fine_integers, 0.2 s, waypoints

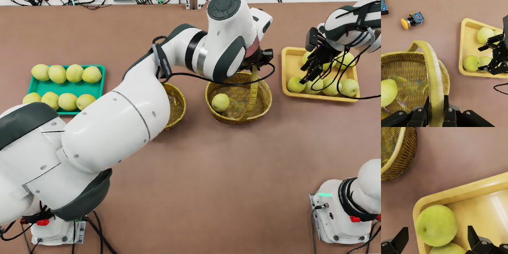R 492 -448 78, -19 32 -93, 90 -33 -29, 88. L 405 -193 272, 19 -42 -89, -4 -91 42, 21. Camera -53 20 938, 35 1 -94, -1 -100 -1
49170,-44825,7821,-22981,-15374,-280,8815,40550,-19257,27227,26942,50,2712,2068

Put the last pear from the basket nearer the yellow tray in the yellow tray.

47466,-42496,11807,-21117,-16127,-1500,8840,40549,-19248,27242,26934,48,2719,0
